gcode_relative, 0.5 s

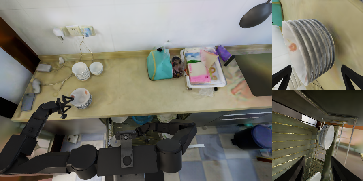R 185 -27 -221, -33 78 -54, -19 50 84, 45. L 396 412 101, 47 -65 -60, -32 51 -80, 89. Camera -11 -49 1021, 46 -2 -89, -7 -100 -1

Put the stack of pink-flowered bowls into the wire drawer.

T1 G91 G1 X0.0 Y-50.4 Z33.6 A1.0 B1.0 C-3.7 S45.8
T2 G91 G1 X8.5 Y-14.1 Z-16.4 A-0.1 B0.0 C0.1 S90.8
